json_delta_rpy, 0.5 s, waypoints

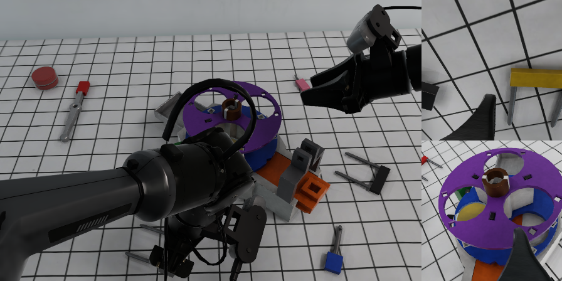R 430 -100 192, 31 79 -53, 86 -47 -20, 42. L 259 98 62, 11 21 -97, -94 34 -3, 81. Camera 17 48 581, 64 1 -77, -1 -100 -2

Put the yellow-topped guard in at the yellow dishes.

{"right": {"position": {"x": 0.1, "y": 0.0, "z": -0.2}, "rotation": {"roll": 0.0, "pitch": 0.0, "yaw": -0.1}}, "left": {"position": {"x": 1.6, "y": 12.2, "z": -51.2}, "rotation": {"roll": 1.5, "pitch": 1.4, "yaw": -0.5}, "grip": 0.82}}
